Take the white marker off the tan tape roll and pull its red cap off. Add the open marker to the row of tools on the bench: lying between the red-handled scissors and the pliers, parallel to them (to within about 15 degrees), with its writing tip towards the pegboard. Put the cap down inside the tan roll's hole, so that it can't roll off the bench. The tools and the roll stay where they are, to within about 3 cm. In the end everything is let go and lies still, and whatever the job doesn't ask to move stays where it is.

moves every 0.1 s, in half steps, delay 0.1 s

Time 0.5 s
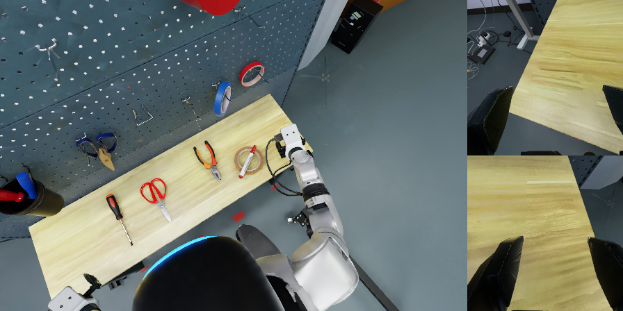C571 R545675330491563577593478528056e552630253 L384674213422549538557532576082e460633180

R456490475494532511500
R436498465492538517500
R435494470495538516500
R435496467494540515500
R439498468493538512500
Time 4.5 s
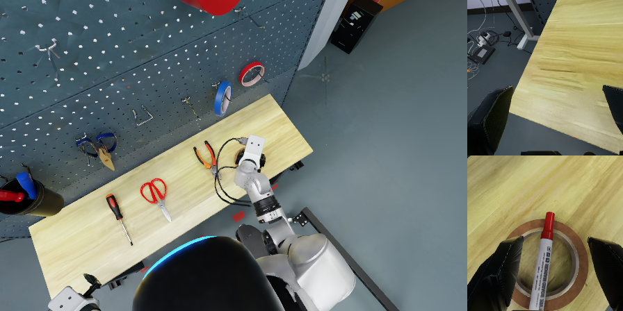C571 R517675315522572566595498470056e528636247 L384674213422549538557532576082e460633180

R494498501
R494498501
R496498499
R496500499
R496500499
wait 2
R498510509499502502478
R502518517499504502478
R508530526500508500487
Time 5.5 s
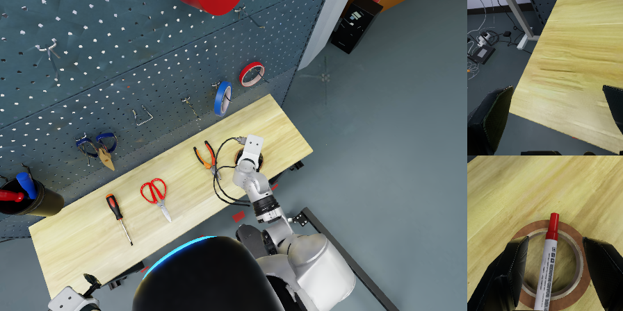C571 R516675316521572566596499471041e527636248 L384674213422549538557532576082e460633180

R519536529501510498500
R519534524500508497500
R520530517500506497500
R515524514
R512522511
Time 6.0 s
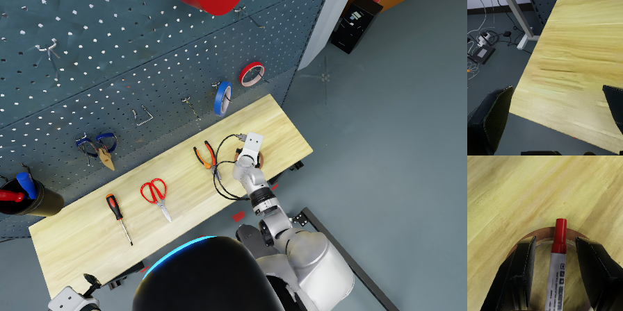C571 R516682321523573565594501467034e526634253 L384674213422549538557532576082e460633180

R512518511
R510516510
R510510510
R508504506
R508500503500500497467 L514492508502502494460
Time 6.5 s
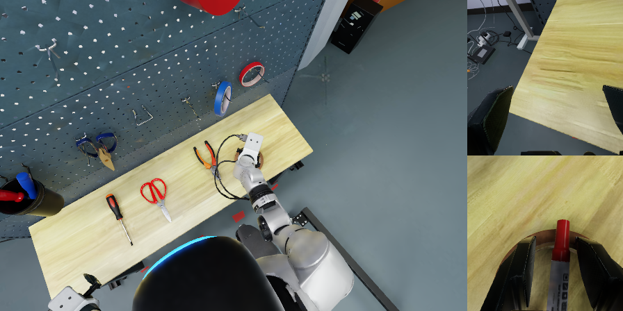C571 R517685322523572565594501466034e525633255 L384674213422549538557532576082e460633180

R507500500500500497467 L530486517503504490460
R506500502500500497481 L550474530507508480469
R506500502500500497487 L564468538508512476489
R506500502500500497487 L561468538508512476500
R506500502500500497487 L563466539508510476500
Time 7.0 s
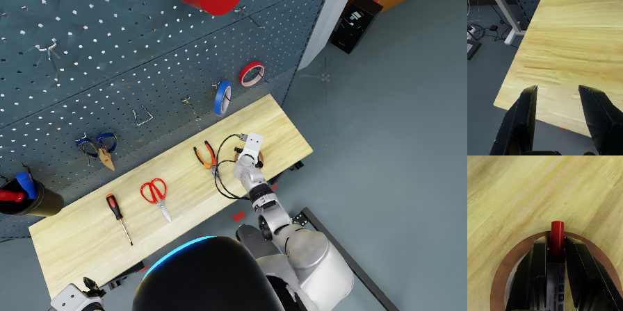C571 R517685322523572565594501466014e525633255 L392669217429556543564524573038e463631176

R506500502 L566466539509510474500
R506500502 L562468534508510476500
R504488498500498500490 L563468532508510476500
R504476495501496506490 L568466533507510473500
R501468496501496508490 L565468530506508475500
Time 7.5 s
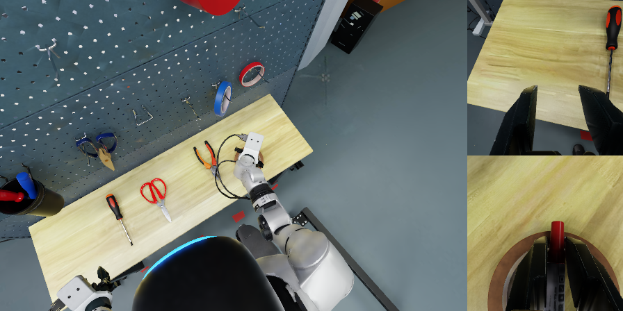C571 R518685322523572565594499467014e526634255 L406662225444565552572508569038e465630174

R491466496501494516490 L567470530506510475500
R488466493500492520490 L569470531506510475500
R488470493499490522490 L566472529505510476500
R484474495500488527490 L569472528505510474500
R481478496500486530490 L571472528503512472500e476512532
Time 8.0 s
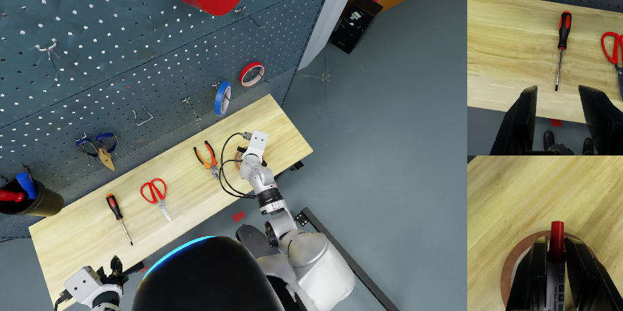C571 R517678321512575565596509472014e529635251 L419654233459570559577491564038e463632178

R482482494499486529490 L570476527503512475500e472500514
R481482496499484529490 L579474531507518470500
R482482494499484532490 L581472538509516467500
R482484494499486529490 L576472539511514468500
R482482494499484532490 L578484543511510466500
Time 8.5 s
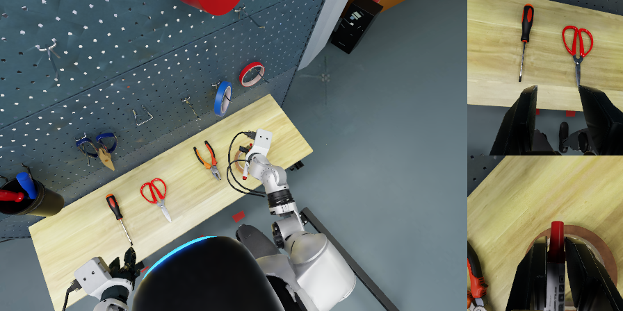C571 R514675320490576564594528482014e534636250 L432648239476574563580478556038e456630179

R480480493498484533490 L581488552513510465500e445426467
R485482494499486529490 L568492546513508470500
R480480493497486530490 L567498544511506468500
R483480492498484533490 L571502545511508468500
R486482492499486529490 L561504538507508473500e472494524
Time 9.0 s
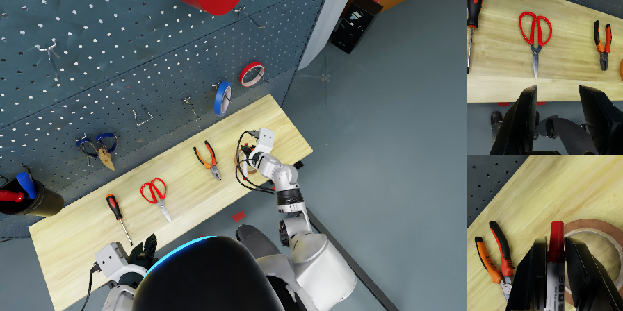C571 R510672318467572561588546493014e538635251 L446646247495573569578460548038e445617173

R483484490497488530490 L565506536507508470500
R480482487497488535490 L570510537505510469500
R484484491497490530490 L562508534506508472500
R481484486496492532490 L563512532501508471500
R473480483497492538490 L565512533501510471500
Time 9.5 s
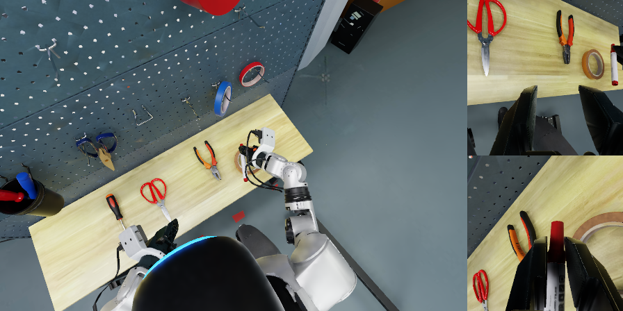C571 R505669316447564555577564501014e541635251 L460646257514567573572442538038e441619180

R478482486496494532490 L556510529502508477500
R475480484497494535490 L557512527501510476500
R471476481497492540490 L561510532503510475500
R465470479497492548490 L567508540505512474500
R462472477496492549490 L570510537505512474500
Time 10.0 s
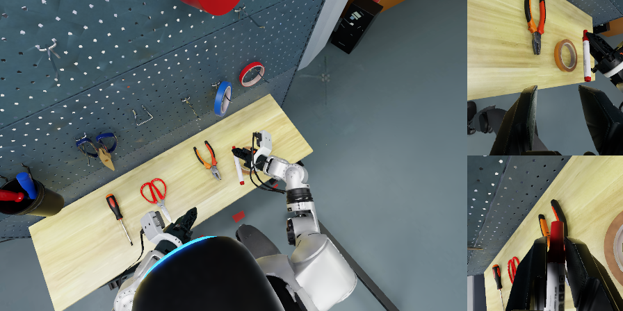C571 R499665313429550550559581504014e542635251 L473647264532559574562428531038e443627189

R462472477494490548490 L564510535505512476500
R462472474494490548490 L561508532504512478500
R463470475494490548490 L550506527505510484500
R464468478496492549490 L541504523502510487500
R475476487497494535490 L526504512503506492500
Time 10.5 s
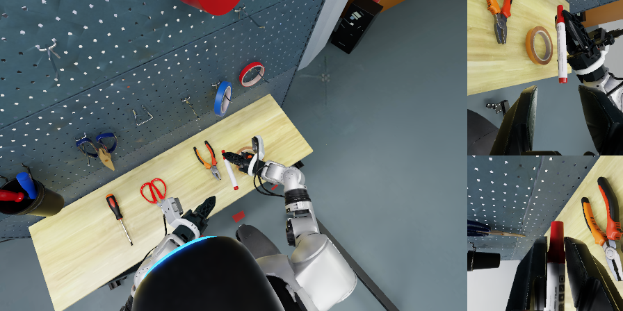C571 R490660307412525541529596504014e541635251 L485649272546550573551417524038e448633197

R480480490497496530490 L518502509502504494500e523514509
R482480491498496526490 L514500505e526514505
R484482491498498526490 L510496507502504497500
R486486492499498522490 L505500504
R491490496498500516490 L508498503
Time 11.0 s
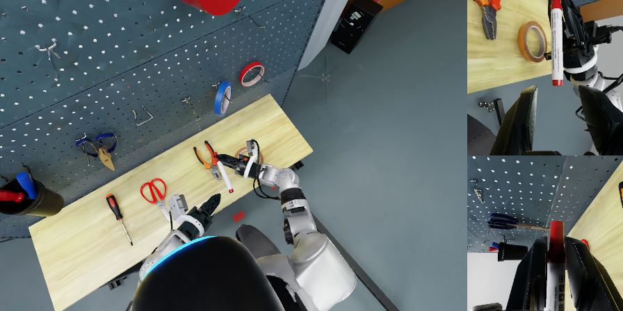C571 R485656304407507537509600503014e540635252 L488649273549548573548416523038e452636198

R492490497499498514490 L508494503
R491488496498498516490 L509494504
R489488494498498516490 L509496504e519510504
R491490496498500516490 L509496504e522510504
R495492496499500512490 L505498504
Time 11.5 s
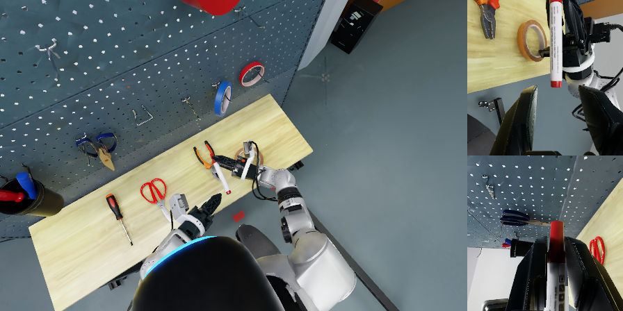C571 R482655303406499535499600502014e539635253 L488649274550547572548415522038e453636199

R498494499500502507490
R502494501 L504498501
R502496504 L504496501
R503496502 L504496501
R503496502 L506496502
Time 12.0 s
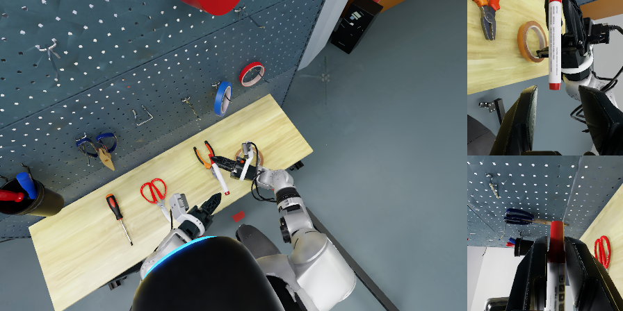C571 R482654302406496534497600502014e538635253 L488650274550548573549416522038e454637199

R503496502 L506496502
R503496502 L506496502
R503496502 L506496502
R503496502 L507496500
R503496502 L506496502
R503496502 L504496501
R503496502 L504498501
R503496502 L504498501
R503496502 L504496501
R503496502 L506496502
R503496502 L506496502
R503496502 L504496501
R503496502 L504496501
R502496501 L504496501
L504496501
L504496501
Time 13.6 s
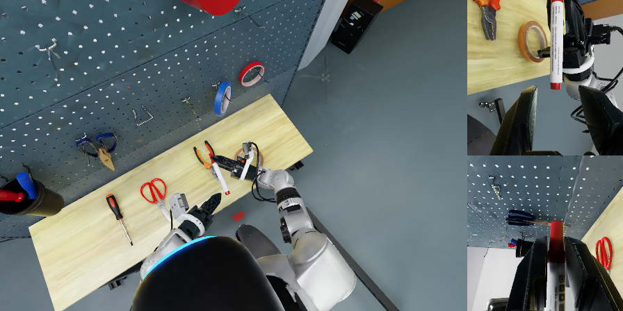C571 R482654303407495535495600502014e538635253 L488650274549548572549416523038e454637199

L504496501
L504496501
L504498501
L510504510
L519510519503502500500
L526518529
L528524533504502501500
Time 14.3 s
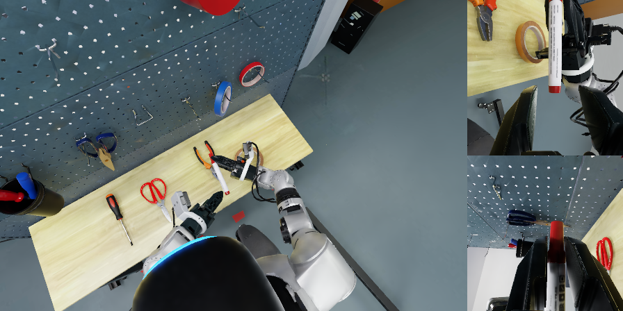C571 R482654303407495535495600502014e538635253 L490650276550547573549415522038e456637201

L523522529
L521520523e526508519
L517512518e524506515
L515508516
L507508508
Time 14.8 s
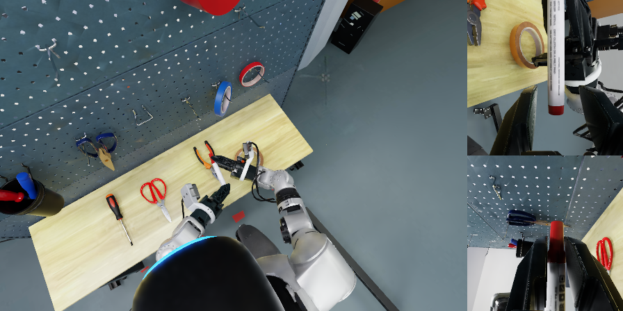C571 R482654303407495535495600502014e538635253 L494654281550546573549415520038e460639205

L506500505
L506496502501502498462
L509496502501502498462
L509496502501502498477
L506498502500502500487
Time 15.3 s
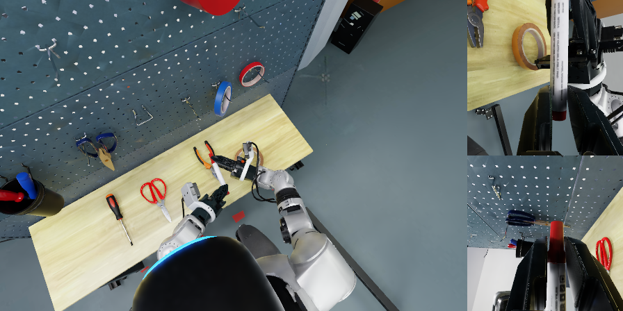C571 R482654303407495535496600502014e538635253 L494655282550546573549415521014e460639206

L504498501500502500487
L504498501500502500487
R497500508 L508498496
R495500514 L509498492
R489500522 L511498486
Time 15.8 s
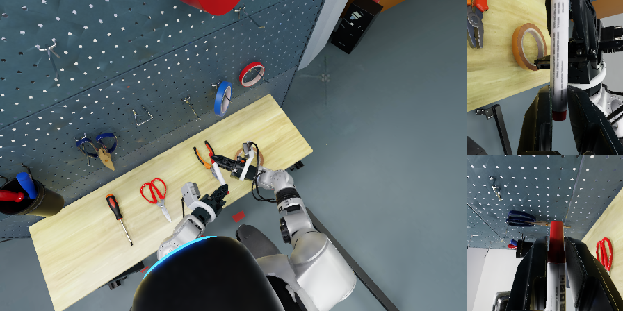C571 R482654303407494535495600502014e538634253 L494655282549546574549415521014e461639206

R492502531 L514500481
R492502541504504495490 L521500475
R496500549506506495490 L527502470500508500490
R499504534506502489490 L513502480500504503490
R502520517503498482490 L500500490500500507490
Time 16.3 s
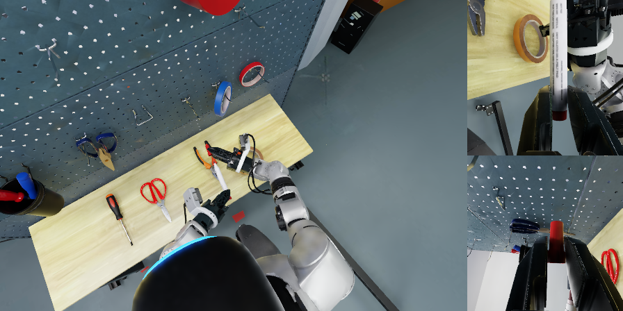C571 R479652309407493535493600503014e536632260 L495656278550548573549416522014e461639203

R514522511510498470490 L488506496495498514490
R523522509515498459490 L477512498491496518490
R525518506519498454490 L470516500491496523490
R528518509520498453490 L466516502491496523490
R531518508520498453490 L466516502489496524490
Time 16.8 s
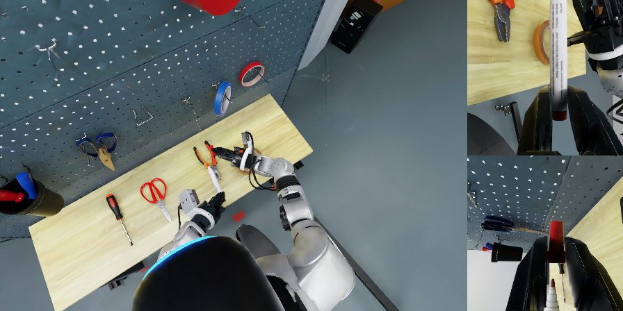C571 R483657310407513534517598510014e538632260 L490659277541557571559424528014e460639203

R534520508520498453490 L463518503489496524490
R532522507520498453490 L463522500489496524490
R534522508520498453490 L462524501488494526490
R534522508519498451490 L462522501488494526490
R536522509520498450490 L463520503487494525490
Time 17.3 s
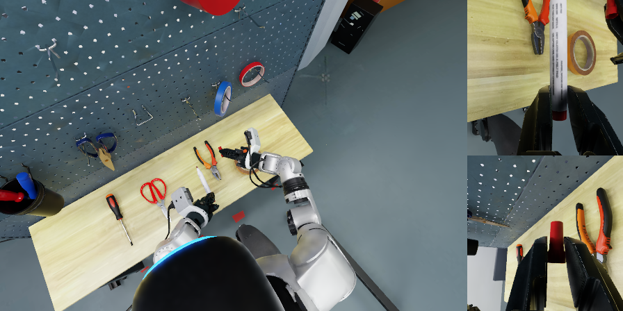C571 R489662311415538536547585523014e542632257 L481664278526570567570439537014e458638205

R537522507520498450490 L464522501487496525490
R538522509521498451490 L463524500487496525490
R538522509521498451490 L462524501488496526490
R538522509521500451490 L462522501488496526490
R540522510520500450490 L462522501488496526490
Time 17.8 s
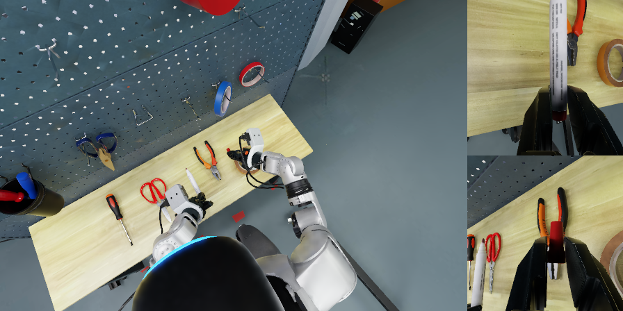C571 R496667311430559540571561534014e545632256 L473668278510579561578456545014e456637209

R540520510520500450490 L462522501488496526490
R543524509520500450490 L460524503487494528490
R544526511521500451490 L461526506487494528490
R550540513521500451490 L465538514485492531490
R554546515521500451490 L472546524485492534490
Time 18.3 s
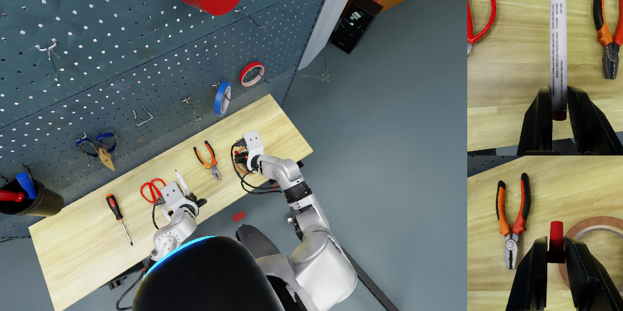C571 R503672311452574547586530542014e546632254 L464674278491585552582477552014e456637213

R542536514515500466490 L483534520488494526490
R539536511513502472490 L484534515491496523490
R536536512512502477490 L490532517494498518490
R534536511512502477490 L493532520494498518490
R524534508508502483490 L495526514496498512490
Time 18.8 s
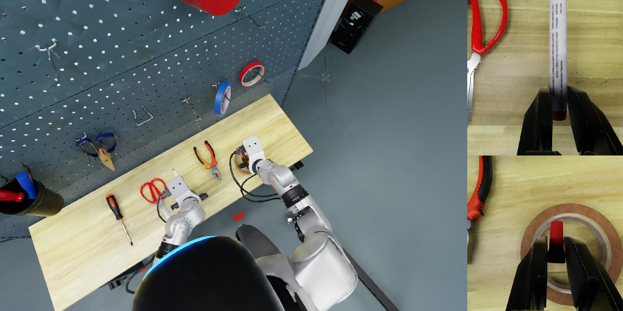C571 R510680312467578553589508544014e547632253 L461682282475586544583495556014e459636220

R517528508506502489490 L496520509500500507490
R514524508503502492490 L497514508
R510518510505500494490 L500508510
R508510509504500495490 L502502511
R508510509504500495490 L502502511
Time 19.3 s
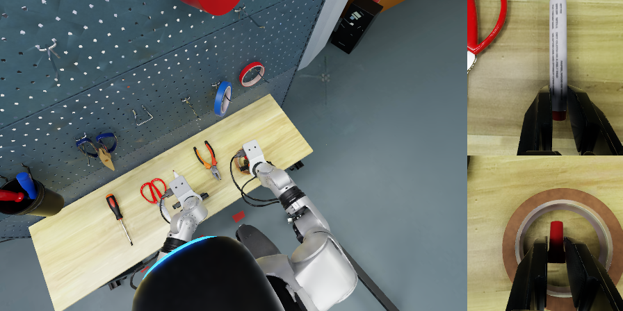C571 R512686312471579554590503544014e546633253 L460687282471586542582500557014e461636222

R507510510 L503504510
R507514510505502496490 L503506510
R507510508505502496490 L503504510
R507504508505500496490 L503500510
R507500510504500495490 L503496510
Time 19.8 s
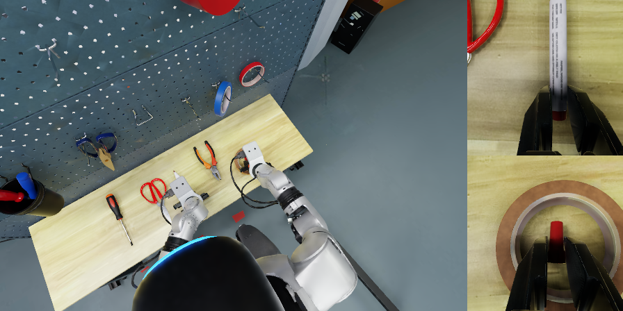C571 R512689312471578555590503544014e545633253 L460689282471586542582499557014e461635222

R508500509 L502496507
R508498509504500495490 L502496507
R510498507504500495490 L502496507
R508498509504500495490 L502496507
R508498509504500495490 L502496507
R510498507504500495490 L502496507
R508498509504500495490 L502496507
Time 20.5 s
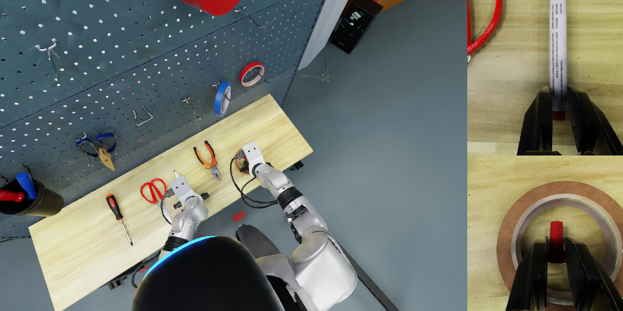C571 R512689312470578554590503544014e545633253 L460689283471586542582499557014e461635222

R508498509504500495490 L501496506
R510498507504500495490 L500496503
R511498508504502495490 L500496503
R510498510504502495490 L500496503
R511498508504502495490 L500498503
R508498509504500495490 L500496503
R508498509504500495490
R508498509504500495490 L500498503
R508498509504502495490
R510498507504502495490
R508498509504500495490
R508496509504500495490
R508498509504500495490
R508496509504500495490
R510496510505500496490
R510496510505500496490
R510496510505502496514 L502498501499500502516
R511498508505502494514 L500498500500500500516
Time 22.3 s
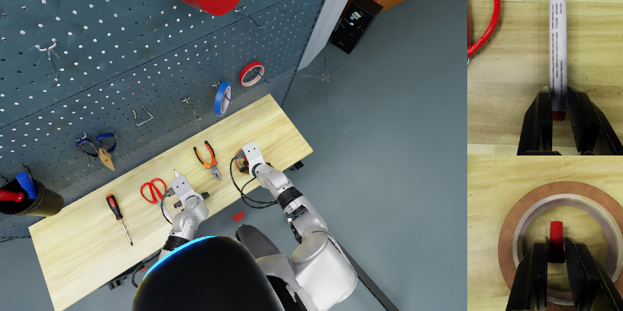C571 R511689312470578554590504544015e545633253 L460689283471585543583499556015e461635223

R511498508505502494511 L500500500500500500513
R510498507504500495500
R508498506
R510498507
R510498507504500495500
R510484507504500495500 L501488496
R511472506504502495500 L501474496
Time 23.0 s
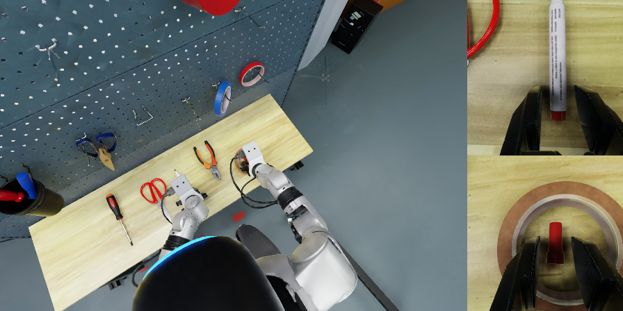C571 R511689312470578554589503545027e545633253 L460688284471585544583500556029e461635223

R514450501504502495500 L503452490
R516436495 L502438484
R518430489 L501432476
R519432484 L503432472
R518454493 L504456481
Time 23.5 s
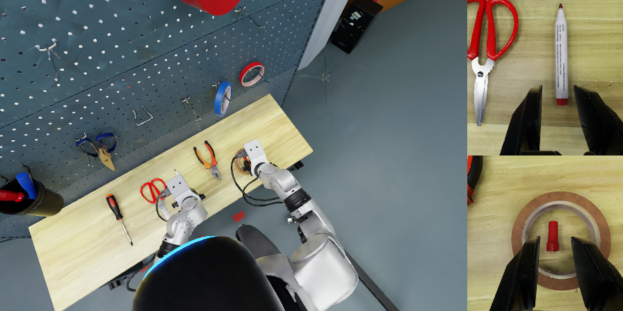C571 R513678310471579554589502545027e549632251 L460677281469585543582501557029e459636220

R513474502 L503478492
R512492507 L502496497
R514496508
R513496510
R513498510
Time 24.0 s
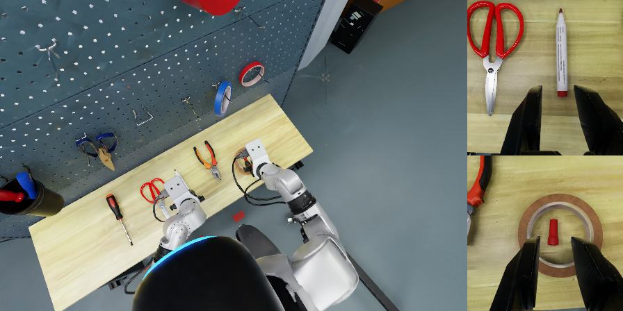C571 R513674308470578554589502545027e551632250 L460673279470585544583500556029e458636218

R513498510
R513496510
R513496510
R511498508
R511496508
R513496510
R511498508
R511496508
R511496508
R511498508
R511498508
R511498508
R511498508
R513498510
R511498508
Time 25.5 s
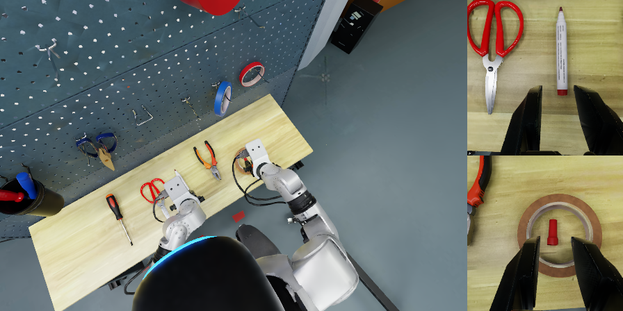C571 R513674308471578555589502545027e551632250 L460673279471585544583500556029e458636218

R509498504
R508500503
R508500503
R506500505
R505500504
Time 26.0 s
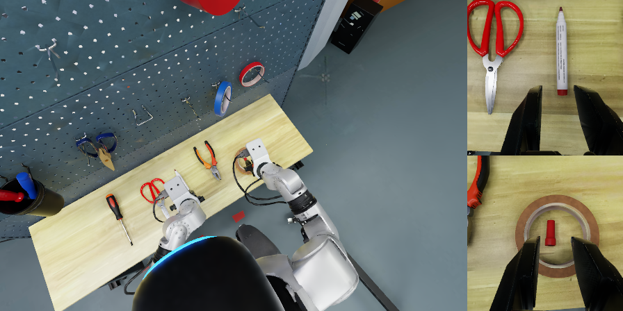C571 R514674309471578555589502545027e551632250 L460673279471585544583500556029e458636218

R506500505
R506500505
R505500504
R506500505
R505500504
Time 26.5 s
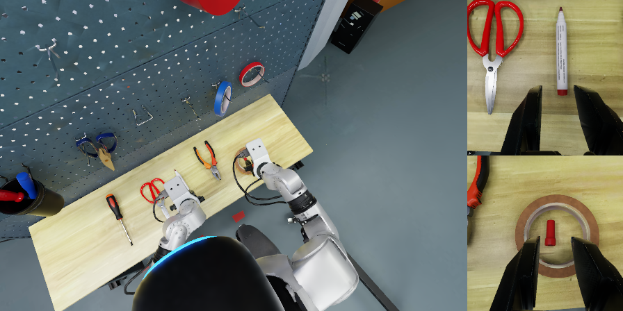C571 R514674309471578555590502545027e551632250 L460673279471585544583500556029e458636218

R505500504
R505500504
R505498504
R505500504
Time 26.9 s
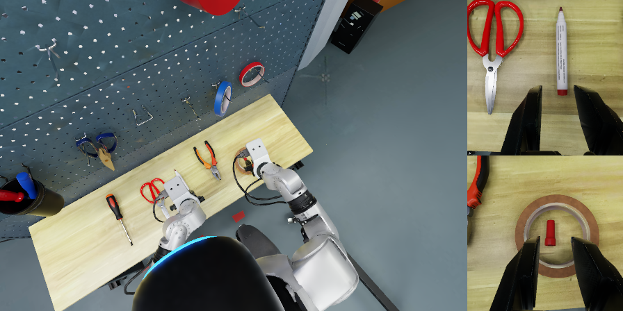C571 R514674309471578555590502545027e551632250 L460673279471585544583500556029e458636218

R505498504
done
